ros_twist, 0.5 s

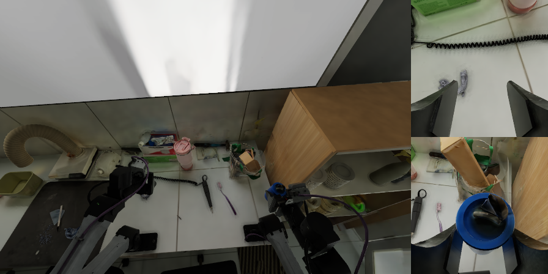R 104 -304 273, 97 11 -21, 12 -99 2, 47. L 228 234 174, 73 -24 -64, -32 -95 1, 65. Camera -84 -42 884, 62 -2 -79, -7 -100 -3

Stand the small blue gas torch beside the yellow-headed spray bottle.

right_twist: {linear: {x: -0.060, y: -0.080, z: 0.020}, angular: {x: 0.01, y: 0.01, z: -1.27}}
right_gripper: {position: 0.003}
left_twist: {linear: {x: 0.000, y: 0.000, z: 0.000}, angular: {x: 0.00, y: 0.00, z: 0.00}}
left_gripper: {position: 0.066}
